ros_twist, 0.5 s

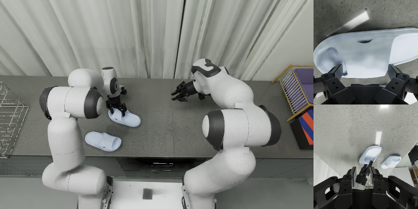R 481 -158 230, 1 74 -67, -100 4 2, 28. L 457 205 42, -44 -8 -89, -38 -89 26, 85. Camera -149 -36 1182, 51 -2 -86, -1 -100 1

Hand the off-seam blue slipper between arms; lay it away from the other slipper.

right_twist: {linear: {x: 0.000, y: 0.000, z: 0.000}, angular: {x: 0.00, y: 0.00, z: 0.00}}
right_gripper: {position: 0.028}
left_twist: {linear: {x: 0.000, y: 0.001, z: 0.000}, angular: {x: 0.00, y: 0.00, z: 0.00}}
left_gripper: {position: 0.085}
